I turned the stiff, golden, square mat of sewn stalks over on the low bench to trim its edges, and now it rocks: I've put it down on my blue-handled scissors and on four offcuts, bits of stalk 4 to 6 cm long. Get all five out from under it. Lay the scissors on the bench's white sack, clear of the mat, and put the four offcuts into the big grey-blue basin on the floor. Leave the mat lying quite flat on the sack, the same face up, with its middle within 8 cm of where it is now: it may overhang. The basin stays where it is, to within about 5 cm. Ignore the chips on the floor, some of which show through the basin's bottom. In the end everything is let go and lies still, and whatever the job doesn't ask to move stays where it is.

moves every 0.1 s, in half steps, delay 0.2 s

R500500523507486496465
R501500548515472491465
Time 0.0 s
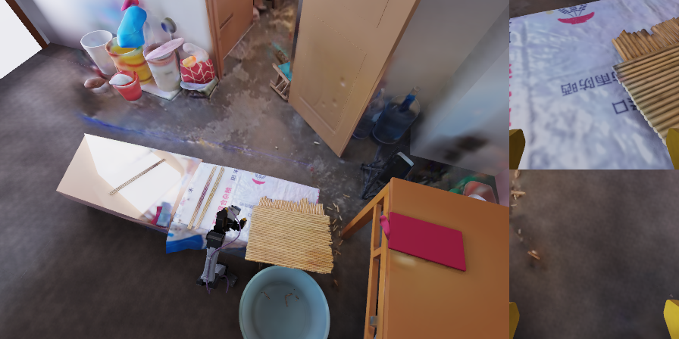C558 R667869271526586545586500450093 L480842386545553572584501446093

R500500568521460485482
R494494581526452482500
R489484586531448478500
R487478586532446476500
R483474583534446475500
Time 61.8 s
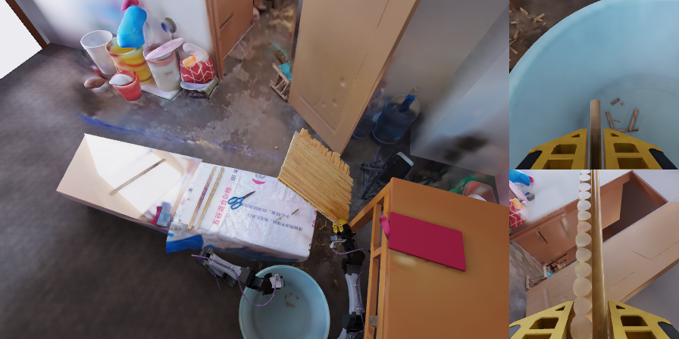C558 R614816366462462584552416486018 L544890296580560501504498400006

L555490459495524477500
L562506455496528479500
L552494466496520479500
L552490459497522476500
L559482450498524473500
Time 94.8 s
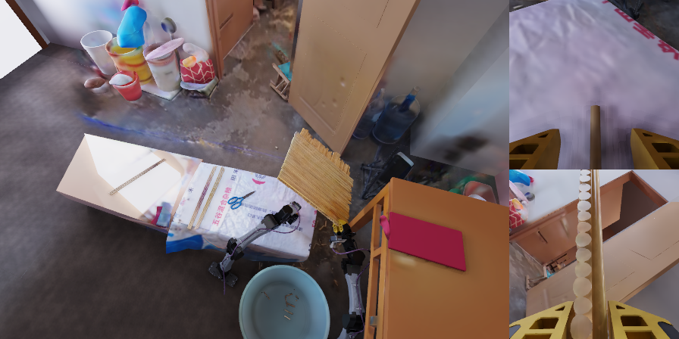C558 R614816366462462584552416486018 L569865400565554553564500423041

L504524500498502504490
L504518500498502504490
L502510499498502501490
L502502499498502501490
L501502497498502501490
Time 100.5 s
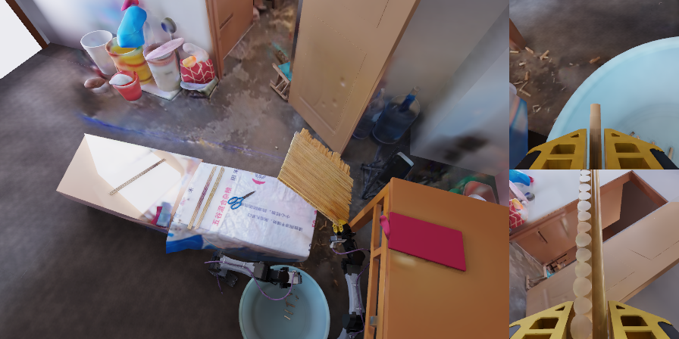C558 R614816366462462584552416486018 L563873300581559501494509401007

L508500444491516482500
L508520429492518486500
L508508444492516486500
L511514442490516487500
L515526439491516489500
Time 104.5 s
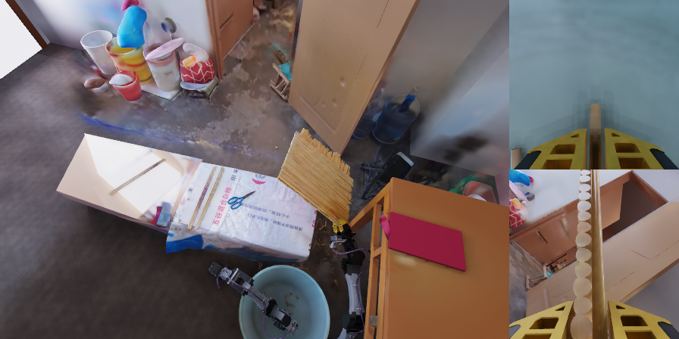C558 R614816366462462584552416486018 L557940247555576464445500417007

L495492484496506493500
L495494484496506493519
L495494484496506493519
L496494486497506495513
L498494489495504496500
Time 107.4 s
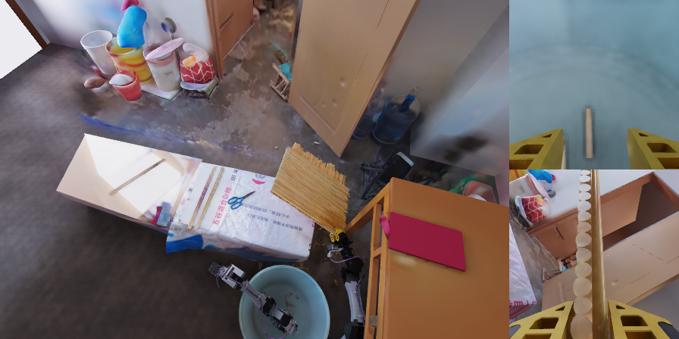C558 R610829355455471585543410492018 L555921246555574461442500418039

R464498407521490478490 L461418536507498507500
R469502430516490483490 L472424527
R469510434513490483490 L468424532502498503500
R469518434513492483490 L459432539504498507500
R468528426512492481490 L451430546507498507500
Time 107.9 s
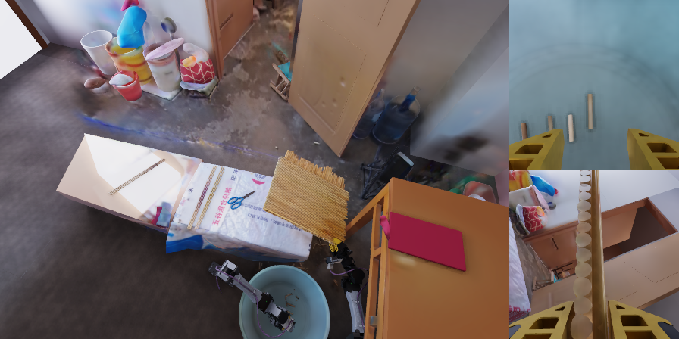C558 R606829343449468580535407485018 L549910250553576462442500418039

R472518440511492484490 L465436538503498505500
R471518441511492484490 L461436540502496503500
R471522438511492484490 L454442547504496507500
R471534429511492484490 L442440554507496507500
R474526443509492488490 L456448546506496506500
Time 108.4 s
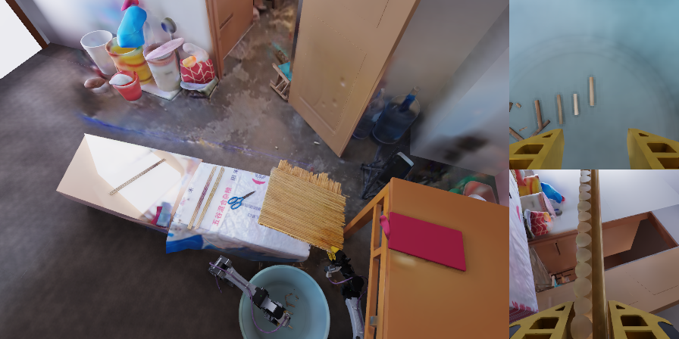C558 R604836333444471578528405484018 L540901256550579464442500418039

R472536447508492486490 L454448547504496507500
R474548446504492483490 L451452551506496506500
R475556445504494483490 L448456553507496507500
R475568455496494482490 L445454552504496507500
R475576466493496481490 L448458549504496507500
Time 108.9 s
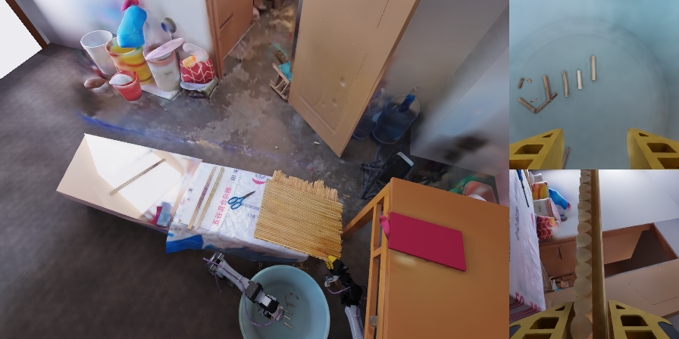C558 R601844323440474576521404484018 L531892264548581466443500418039

R478566476492496484490 L458468542506496506500
R481570484485496483490 L473478528503496505500
R482572490481496484490 L485484518
R483570492479498485490 L494488513
R483570492477496486490 L497486511
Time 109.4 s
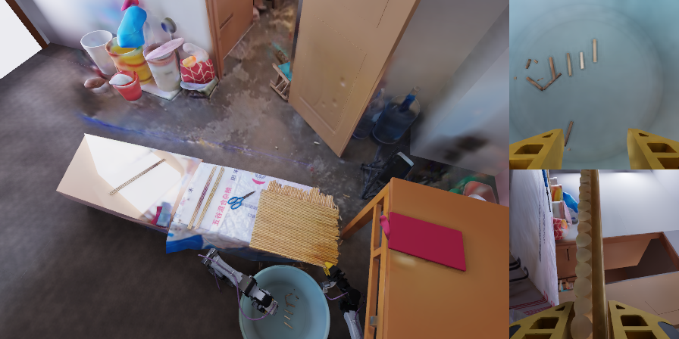C558 R598853319437481576513402486018 L524888269546583468443500418039

R484568493477496486490 L499484510
R486562492478496488490 L499484510
R487556489481496488490 L500486507
R487550489482494490490 L499490506
R487546487484494489490 L498494504
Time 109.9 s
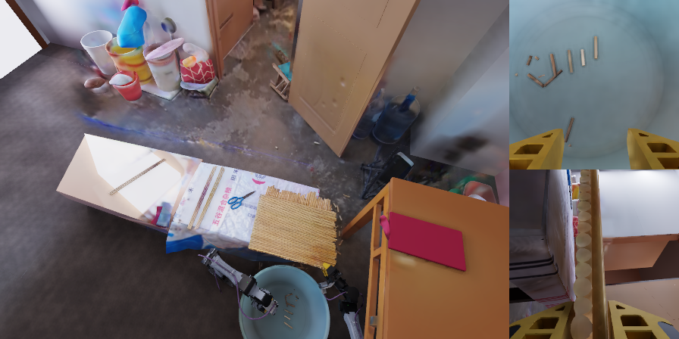C558 R597861319437492577506400494018 L524887270546583469444500417039

R487544487485494491490 L499496503
R487540487485494491490
R487532487489494493490
R487524487492494495490
R487516487493494497490
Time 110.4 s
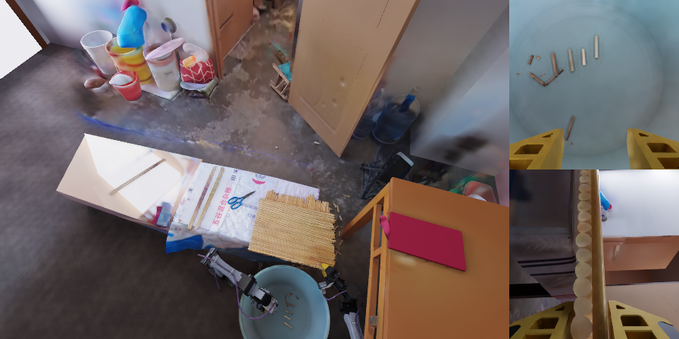C558 R597866319437500578501400501018 L524887271546583469444500417039

R486514485494494499490
R486514485496492498490
R486514485496492498490
R487514487494492499490
R489516490494494499490
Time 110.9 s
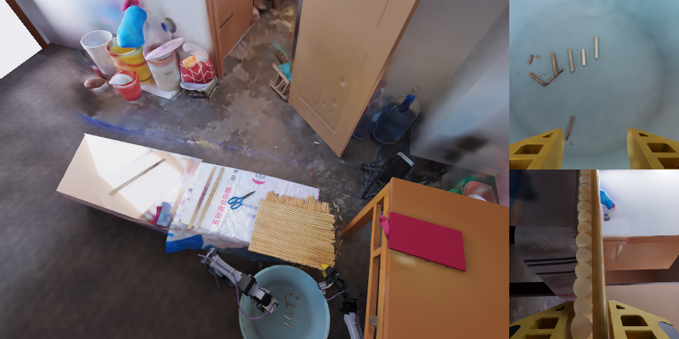C558 R597866319437500578501400501018 L524887271546583469444499417039

R493512493494494499490
R494512494496496500490
R495512496496496500490
R496512498496496500490
R494512499496496500490
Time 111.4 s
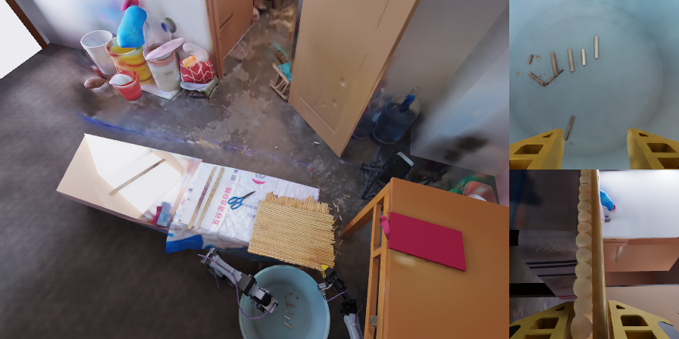C558 R597866318437501577500400501018 L524887271546583469444499417039

R494512499496496500490
R497510499496496500490
R497510499
R498510501
R499510503
R502508503
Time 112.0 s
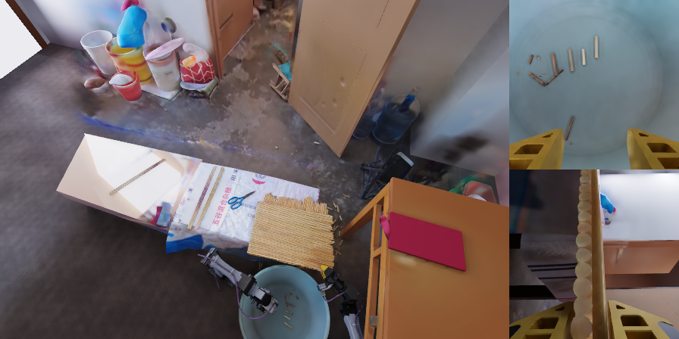C558 R596866317435501576499400501018 L524887271546583469444499417039

R502508503
R502508503
R502508503
R502508503
R502508503
R502508503
R502508503
R502508503496502500540
R502508503496502500540
R502508503496502500531
R503516505491504501500
R504518507489504502500
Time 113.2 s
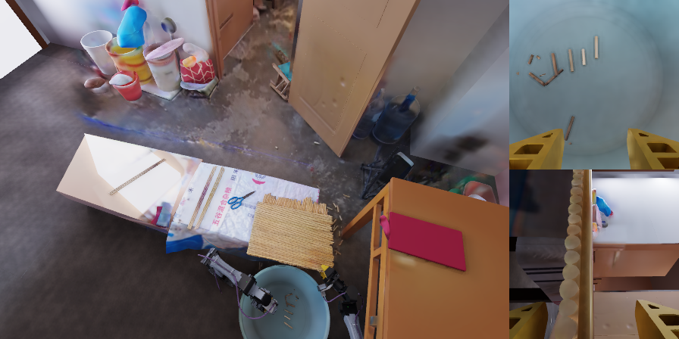C558 R595865317434499575499400498056 L524887271546583469444499417039

R504518507489504502500
R504518507491504501500
R533516496491504501500
R560514487491502501500
R556512484494502501500
R555508475
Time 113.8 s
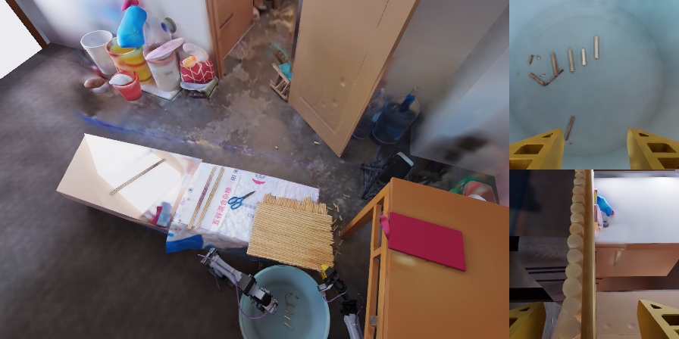C558 R599866317436501577499400501057 L524887271546583469444499417039

R546504467498492501500
R549506465498492501500
R541508468496494500500
R526510470496492500500
R520510471497492502500
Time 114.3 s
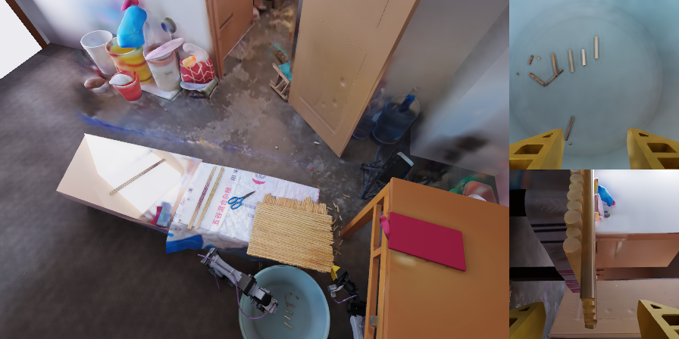C558 R612866315438501578499400500057 L524887271546583469444499417039

R520510476497492502500
R517510478497494502500
R514510480498494501500
R512510481
R513510483
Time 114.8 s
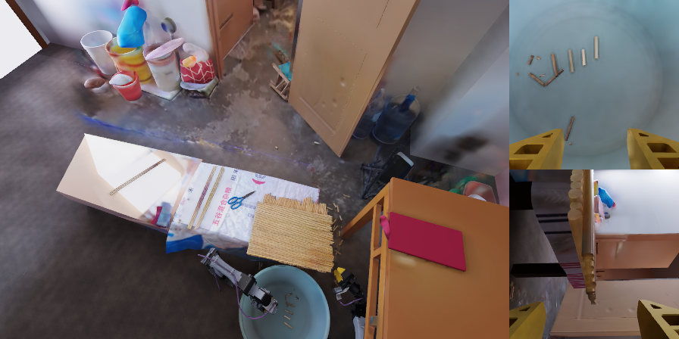C558 R617866312436501577500400501057 L524887271546583469444499417039

R514510484
R509510488
R504510488
R501510490
R500510493
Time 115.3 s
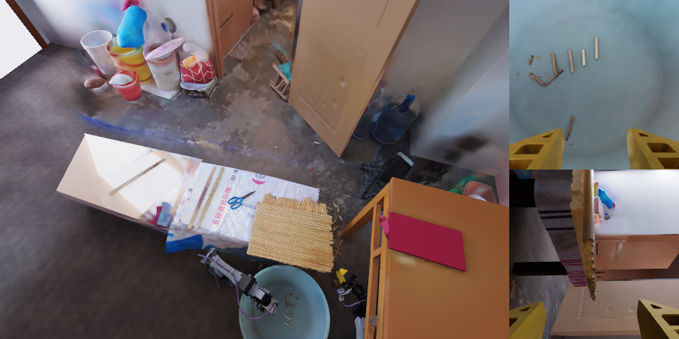C558 R619866311436501576500400501057 L524887271546583469444499417039

R500510493
R500510493
R501510494
R501506494
hold
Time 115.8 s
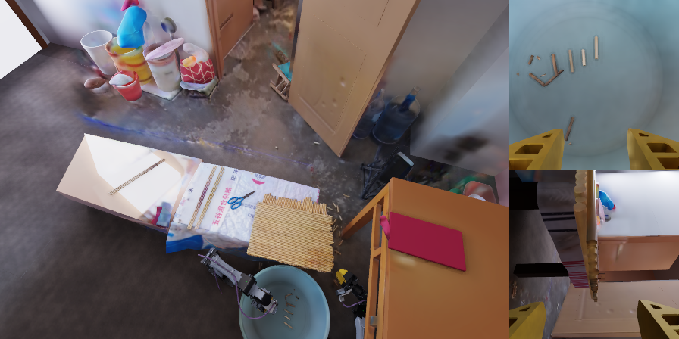C558 R619867311435501576500400502057 L524887271546583469444499417039

hold
hold
hold
hold
hold
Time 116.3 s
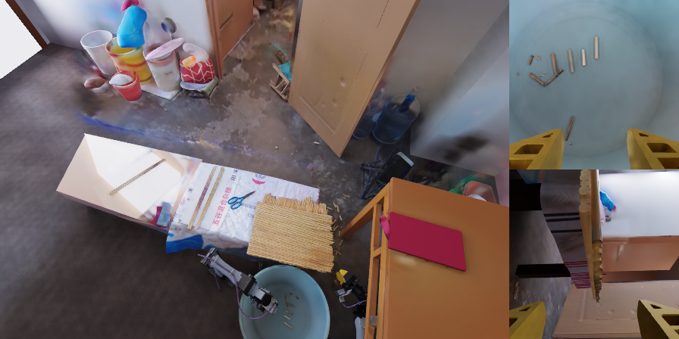C558 R620867310435501576500400502057 L524887271546583469444499417039

hold
hold
hold
hold
hold
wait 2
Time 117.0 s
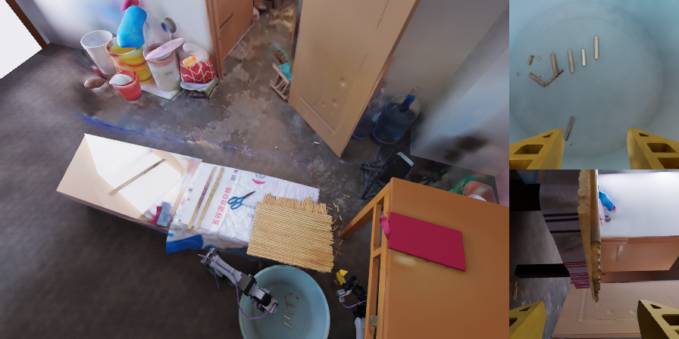C558 R619867310435501576500400501057 L524887271546583469444499417039

hold
hold
hold
hold
hold
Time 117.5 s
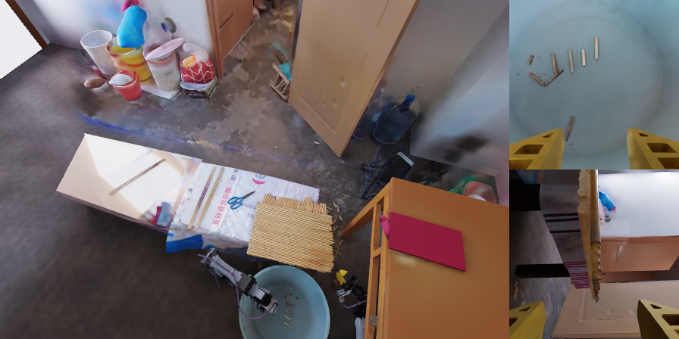C558 R619867310435501576500400501057 L524887271546583469444499417039

done
